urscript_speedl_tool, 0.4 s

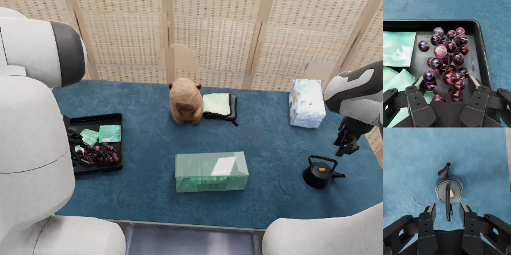R 494 646 499, 0 100 1, -28 1 -96, 38. L -361 793 550, 58 81 9, 17 -1 -99, 63. Camera 832, 2 75 66, 100 -3 0

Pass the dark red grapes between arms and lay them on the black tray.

speedl(in_tool([-0.001, 0.003, 0.022, 0.00, 0.00, 0.00]), a=5) # right
rq_move(140) # right
speedl(in_tool([-0.001, 0.000, 0.001, 0.00, 0.00, 0.00]), a=5) # left
rq_move(47) # left
